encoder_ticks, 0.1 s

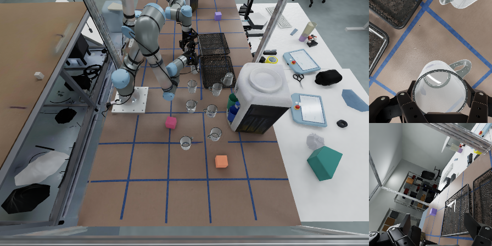R joints 79 -57 133 -251 -29 61, 527 -100 249, 64 77 -7, 27 -30 -91, 87. L joints -108 -101 -115 -52 91 31, 437 94 107, 0 1 -100, -76 -65 -1, 74. Camera 432 -1123 1004, -2 48 -88, 100 0 -2
2943,1397,3565,-806,1722,2741,87,815,893,737,1453,3083,2398,74

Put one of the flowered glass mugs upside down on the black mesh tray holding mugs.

2948,1418,3554,-906,1719,2815,88,815,908,747,1430,3083,2398,34
